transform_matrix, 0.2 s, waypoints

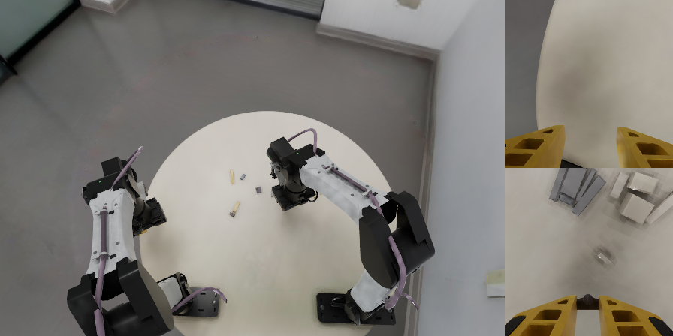R 268 -58 63, -3 -1 -100, 41 -91 0, 14. L 181 324 92, 0 0 -100, 50 -87 0, 34. Camera -22 43 835, 46 2 -89, 4 -100 0
right matrix: 0.912 0.410 -0.027 0.268 0.409 -0.912 -0.011 -0.058 -0.029 -0.001 -1.000 0.063; gripper: 0.014
left matrix: 0.865 0.501 -0.001 0.181 0.501 -0.865 -0.002 0.324 -0.001 0.001 -1.000 0.092; gripper: 0.034

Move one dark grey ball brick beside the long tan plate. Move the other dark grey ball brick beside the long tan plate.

right matrix: 0.634 0.774 -0.007 0.277 0.773 -0.634 -0.008 -0.025 -0.011 0.000 -1.000 0.073; gripper: 0.009
left matrix: 0.858 0.513 -0.011 0.178 0.513 -0.858 -0.008 0.324 -0.014 0.001 -1.000 0.085
